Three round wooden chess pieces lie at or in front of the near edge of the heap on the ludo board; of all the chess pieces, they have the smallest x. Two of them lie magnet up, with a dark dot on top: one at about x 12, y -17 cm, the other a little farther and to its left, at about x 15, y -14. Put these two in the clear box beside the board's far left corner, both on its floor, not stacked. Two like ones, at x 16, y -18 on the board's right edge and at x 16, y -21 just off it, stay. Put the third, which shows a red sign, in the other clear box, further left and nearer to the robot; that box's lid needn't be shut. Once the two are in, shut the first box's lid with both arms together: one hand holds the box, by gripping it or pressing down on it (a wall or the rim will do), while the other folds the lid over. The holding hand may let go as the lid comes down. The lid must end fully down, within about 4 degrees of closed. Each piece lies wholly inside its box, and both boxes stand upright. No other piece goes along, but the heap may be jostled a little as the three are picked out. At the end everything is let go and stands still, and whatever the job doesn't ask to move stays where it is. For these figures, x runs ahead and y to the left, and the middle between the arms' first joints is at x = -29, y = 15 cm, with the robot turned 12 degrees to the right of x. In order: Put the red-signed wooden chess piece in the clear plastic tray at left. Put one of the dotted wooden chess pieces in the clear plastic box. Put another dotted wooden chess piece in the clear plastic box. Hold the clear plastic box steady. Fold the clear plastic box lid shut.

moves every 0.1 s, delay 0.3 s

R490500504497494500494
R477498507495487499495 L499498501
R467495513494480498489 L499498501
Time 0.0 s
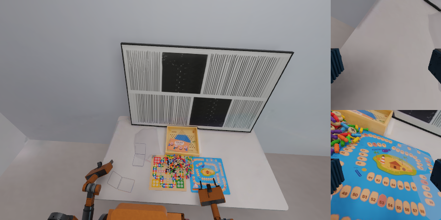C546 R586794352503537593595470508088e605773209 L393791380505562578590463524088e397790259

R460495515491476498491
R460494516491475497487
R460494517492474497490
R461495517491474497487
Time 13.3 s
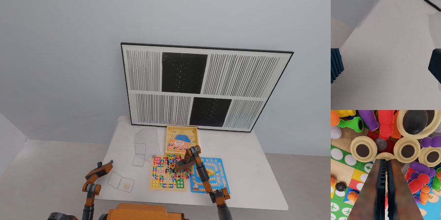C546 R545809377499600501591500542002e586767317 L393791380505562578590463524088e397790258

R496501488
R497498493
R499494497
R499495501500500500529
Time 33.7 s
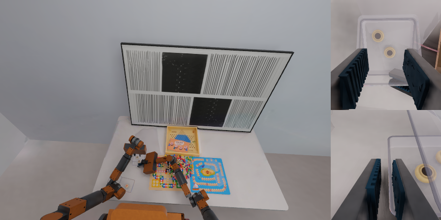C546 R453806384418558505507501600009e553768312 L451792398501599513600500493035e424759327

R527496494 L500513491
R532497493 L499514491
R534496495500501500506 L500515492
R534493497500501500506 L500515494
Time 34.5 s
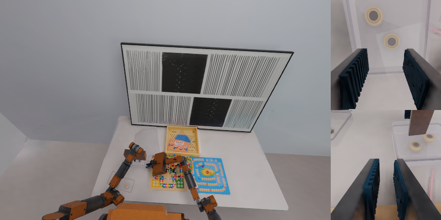C546 R474799379418557505507500600022e567774307 L451803392501599513600500493035e422766320

R507495500500501500510
R502499501
hold
hold
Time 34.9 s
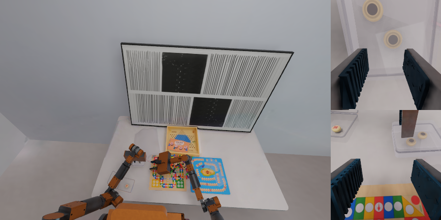C546 R480794379418557506507501600049e571775307 L450805391501599512600500493035e421767319

hold
L500490500
L500481500
L496469500501500500521
L491460499501500500521
L489467499501500500522
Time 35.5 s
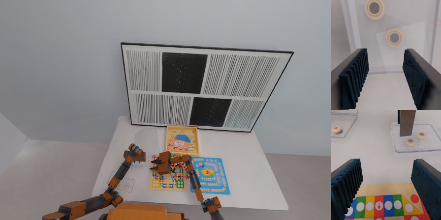C546 R480794379418557506507501600049e572775307 L450801391500599512600500493035e421766321

L490478499501500500510
L494490499
L498497501
hold
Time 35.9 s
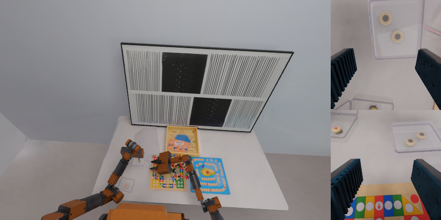C546 R480794379418557506507501600049e572775307 L446788390501599513600500494065e422763324

hold
hold
hold
hold
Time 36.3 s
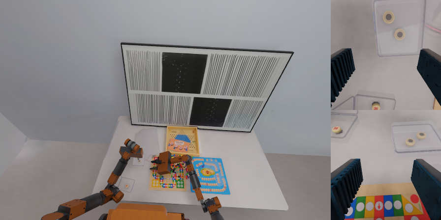C546 R480794379418557506507501600049e572775307 L445787390500599513600500494065e421763325

hold
hold
hold
hold
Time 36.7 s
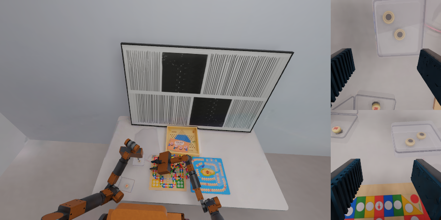C546 R480794379418557506507501600049e572775307 L445787390500599513600500494065e421763325

hold
hold
hold
hold
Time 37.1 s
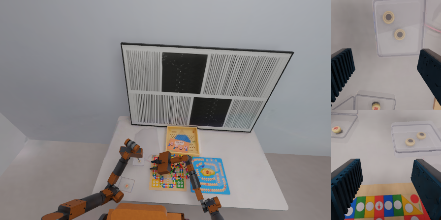C546 R480794379418557506507501600049e572775307 L445787390500599513600500493065e421763325

done
